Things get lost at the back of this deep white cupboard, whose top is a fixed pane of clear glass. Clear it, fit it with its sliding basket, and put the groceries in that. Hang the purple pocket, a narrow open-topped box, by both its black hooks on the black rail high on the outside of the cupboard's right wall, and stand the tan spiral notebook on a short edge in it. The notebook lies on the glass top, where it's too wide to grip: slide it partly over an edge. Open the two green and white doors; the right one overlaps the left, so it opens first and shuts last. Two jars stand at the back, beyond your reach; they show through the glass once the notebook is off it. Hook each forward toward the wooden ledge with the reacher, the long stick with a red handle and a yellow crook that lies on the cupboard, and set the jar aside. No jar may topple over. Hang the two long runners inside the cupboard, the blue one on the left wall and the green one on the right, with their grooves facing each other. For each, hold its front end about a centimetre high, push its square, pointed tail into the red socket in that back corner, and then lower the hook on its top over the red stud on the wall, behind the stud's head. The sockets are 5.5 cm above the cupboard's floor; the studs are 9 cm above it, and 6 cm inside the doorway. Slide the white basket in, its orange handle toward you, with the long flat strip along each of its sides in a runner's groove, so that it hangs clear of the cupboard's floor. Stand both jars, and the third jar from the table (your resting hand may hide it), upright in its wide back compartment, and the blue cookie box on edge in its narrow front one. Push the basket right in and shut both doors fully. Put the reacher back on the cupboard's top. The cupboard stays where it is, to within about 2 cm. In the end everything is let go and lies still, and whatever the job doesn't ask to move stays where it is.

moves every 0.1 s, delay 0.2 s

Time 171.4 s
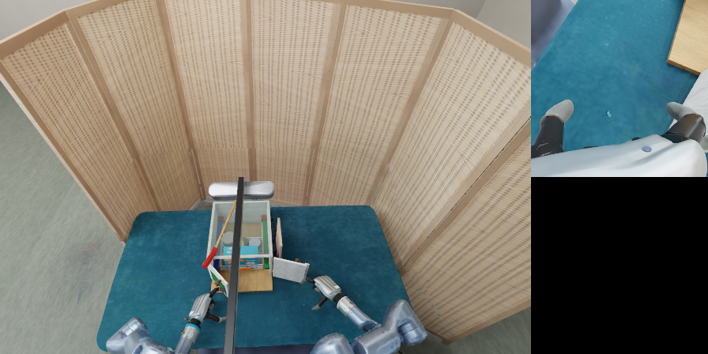C546 R552792361437576486463486592096e604705309 L461793353583551522484483597095e400732311

R518498517488505511500 L517500532504499500500
R508499520486504512500 L515500534504499500500
R491499520488502510500 L512500531504499500500e510504503
R481501519490501507500 L509500526504499500500e508504501
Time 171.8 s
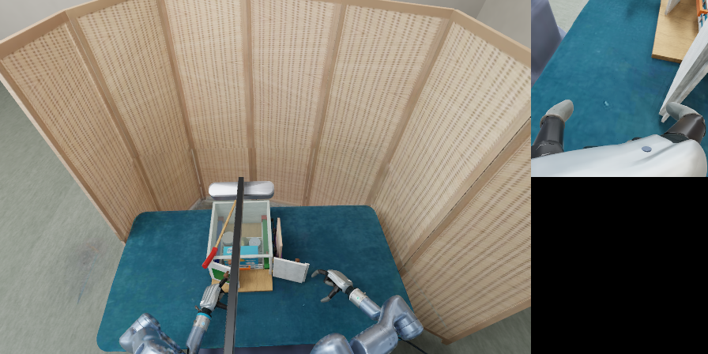C546 R562789369422560481474497597096e602705313 L469794365583550526483478596095e407735314

R471503513494501504500 L503500517
R469505510 L501500509
R473504491 L500500504
R482503477500501501500 L500500504
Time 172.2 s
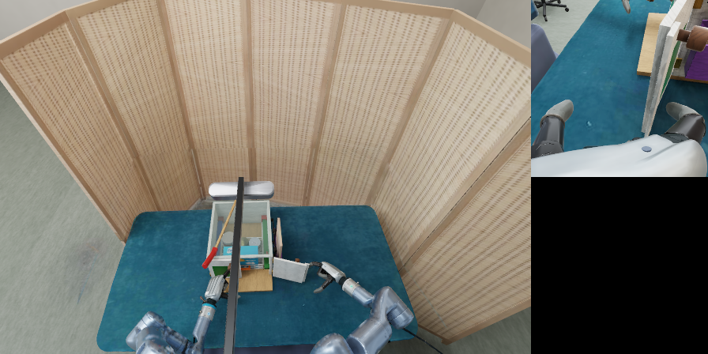C546 R555788376418551477475504597096e599705319 L472794374582549529482474595095e410736316

R487505467499502502500 L495499493
R487503466500503502500 L490499483
R483503467500503502500 L481500481
R480503469500502503500 L476501486
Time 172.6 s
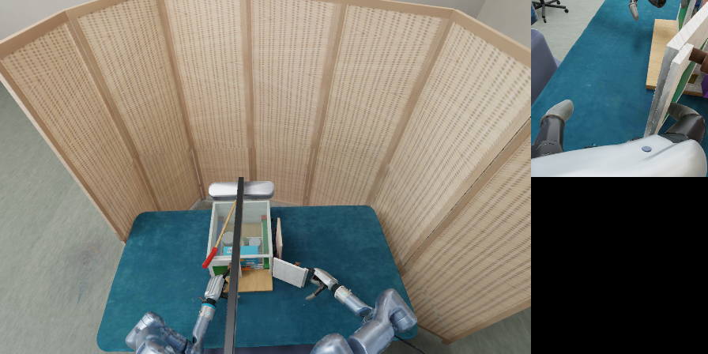C546 R546789369417551477475503597096e600705317 L471794374582549529482474595095e409736316

R475503472500502503500 L472500491
R472503474501502502500 L473500492
R469503477500502503500 L472500492
R468503480500502503500 L472500492
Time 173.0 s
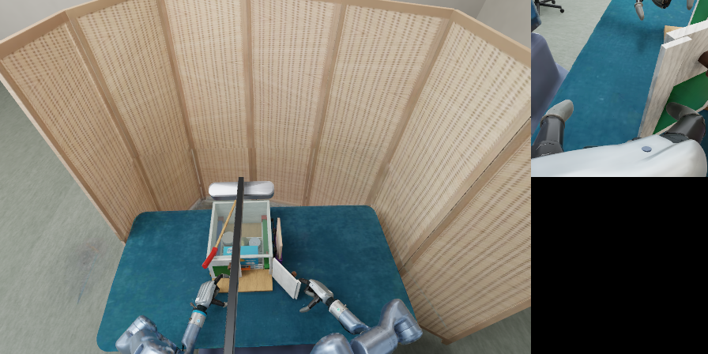C546 R537790357416551482478498597096e603709309 L461794367582549529482474595095e403734312

R466503484500502503500 L483500495
R464502487500502503500 L494500498
R462502492501502503500
R461502497501502503500
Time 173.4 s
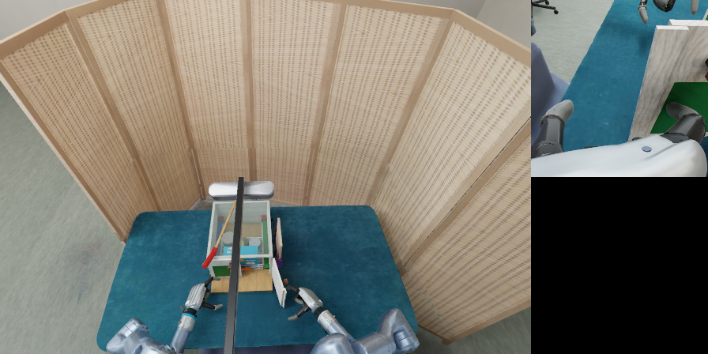C546 R525790350415550485480495598096e601716305 L453794364582549529482474595095e399732310

R462502499500501503500
R463501503500501503500
R462502506501501503500e481523498
R464502507501501503500
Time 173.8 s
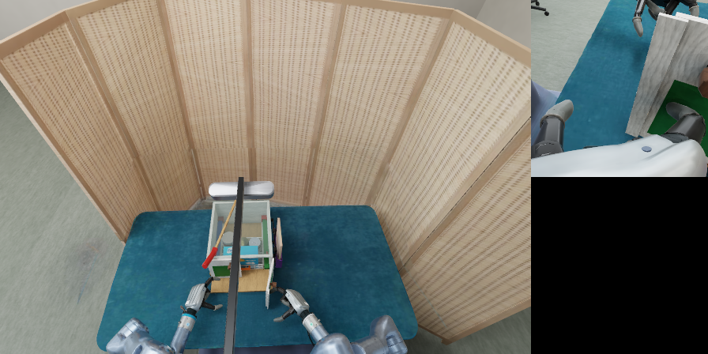C546 R511791350413548489483490598096e596726303 L453794364582549529482474595095e399732310

R467503512500501502500
R469503518501500502500
R470502519501500502500
R474503522501500502500
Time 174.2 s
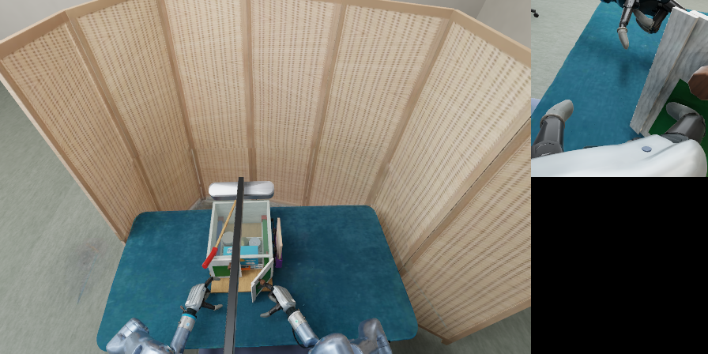C546 R498791355412547493485487598096e588734304 L453794364582549529482474595095e399732310

R476503525501500502500
R478503525501501502500
R481502522501500502500
R484503521501500502500
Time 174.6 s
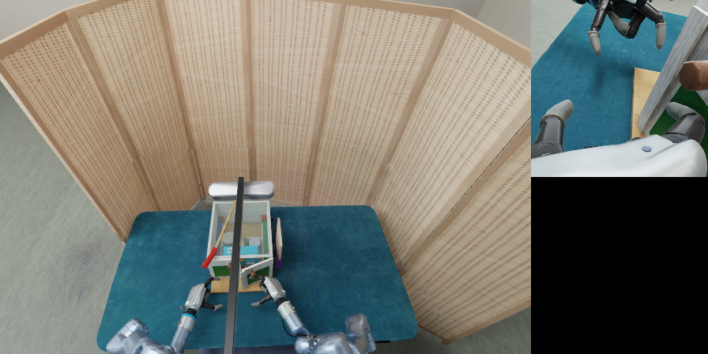C546 R490792365411545496487483598096e580738309 L453794364582549529482474595095e399732310

R490503513
R493502502
R496501500e497497508
R497501502e497496510
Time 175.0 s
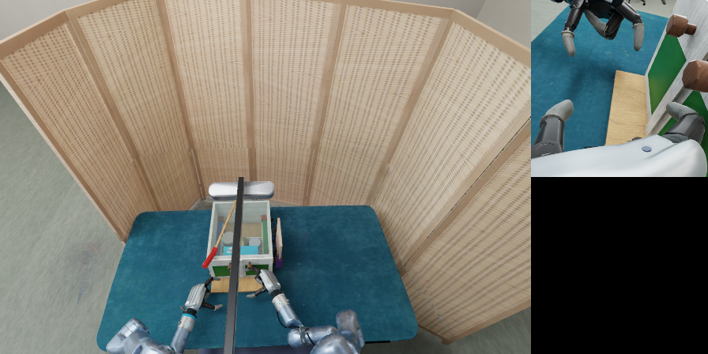C546 R485792374410543498489480597096e573740312 L453794364582549529482474595095e399732310

R500500500500500500500
R500500500500500500500
R500501495
R499501495
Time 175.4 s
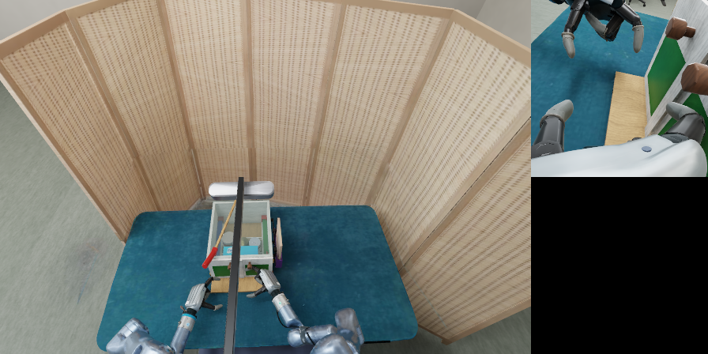C546 R485792374410543498488480597096e573739313 L453794364582549529482474595095e399732310

R498502495
R497503495
R497503495
R500504486
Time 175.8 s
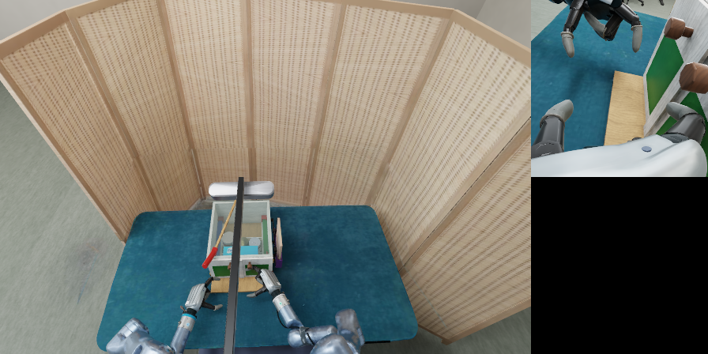C546 R485791374410543500489479597096e573739313 L453794364582549529482474595095e399732310

R502505479497498500500
R503504479497498500500
R502503489
R504502491
R506501491
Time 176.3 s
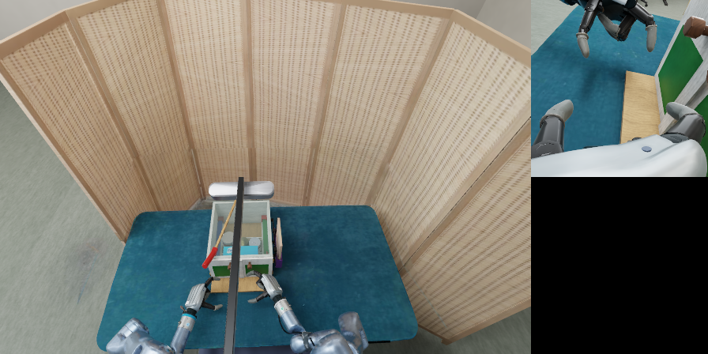C546 R487792369410543498488481597096e575739311 L453794364582549529482474595095e399732310

R506502492
R505501493
R504501493
R504501493
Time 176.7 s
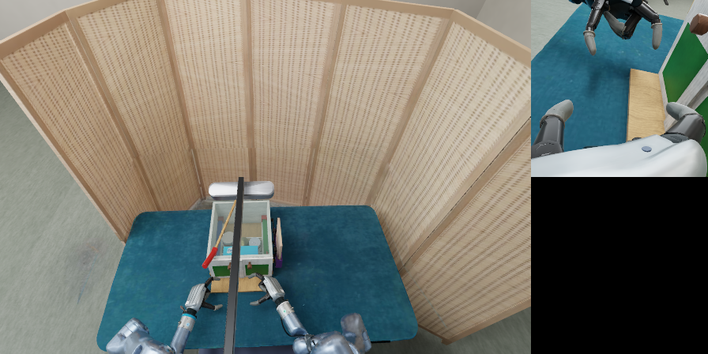C546 R489793366410543497488481597096e577739309 L453794364582549529482474595095e399732310

R504501493e502497503
R503501494e502497504
R501501496
R499501497
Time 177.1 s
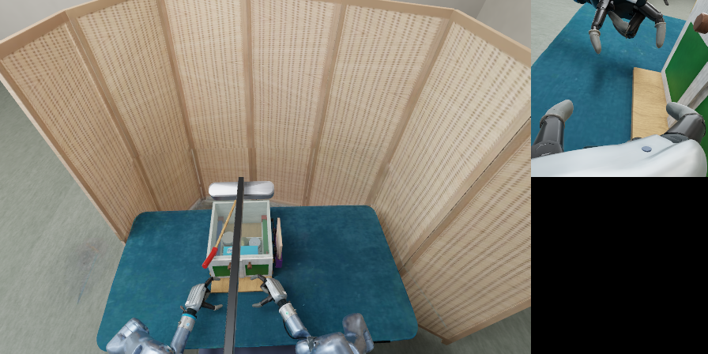C546 R492793364410543497488481597096e579738309 L453794364582549529482474595095e399732310

R499501497
R499501497
R499501497
R499501498
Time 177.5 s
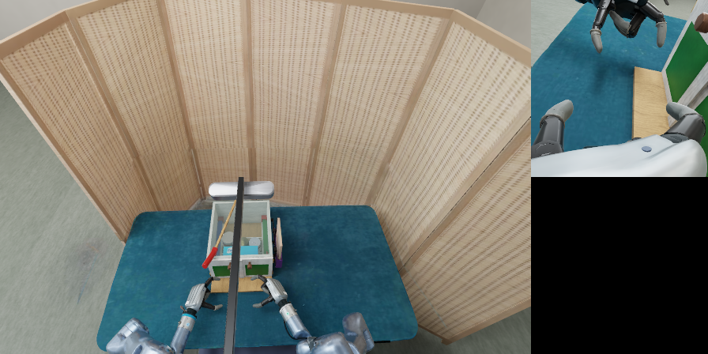C546 R492793364410543497488481597096e579738310 L453794364582549529482474595095e399732310

R499501498
R499501498
R499501498
R499502498
